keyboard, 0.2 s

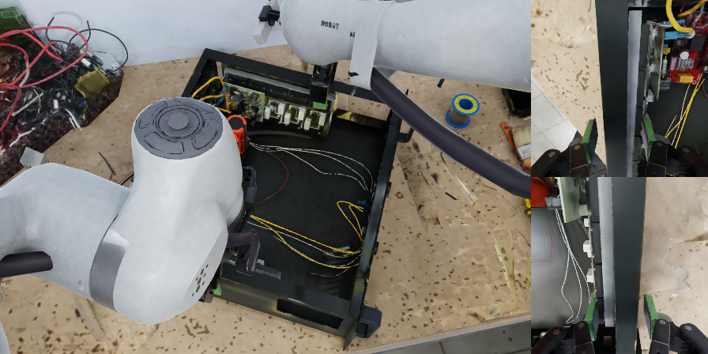R 99 667 545, 0 100 0, 26 0 97, 54. L -66 656 222, 0 100 0, 26 0 97, 53. Camera 771, 0 87 49, 100 0 0

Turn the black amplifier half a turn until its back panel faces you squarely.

R> w1 x40 L> a1 r1 x40
